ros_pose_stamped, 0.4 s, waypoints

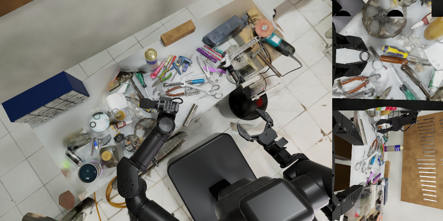R 268 -241 155, 95 13 -28, 15 -99 3, 108. L 500 84 54, 3 0 -100, 77 -64 2, 33. Camera 397 134 1110, 8 -5 -100, -49 -87 0
right_pose: {position: {x: 0.2679, y: -0.2411, z: 0.1549}, orientation: {x: -0.797, y: -0.067, z: -0.600, w: 0.034}}
right_gripper: {position: 0.1078}
left_pose: {position: {x: 0.5000, y: 0.0844, z: 0.0535}, orientation: {x: 0.905, y: 0.425, z: 0.012, w: 0.004}}
left_gripper: {position: 0.0328}

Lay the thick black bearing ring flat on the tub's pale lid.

left_pose: {position: {x: 0.4889, y: 0.1954, z: 0.1672}, orientation: {x: 0.835, y: 0.538, z: 0.080, w: 0.080}}
left_gripper: {position: 0.0276}
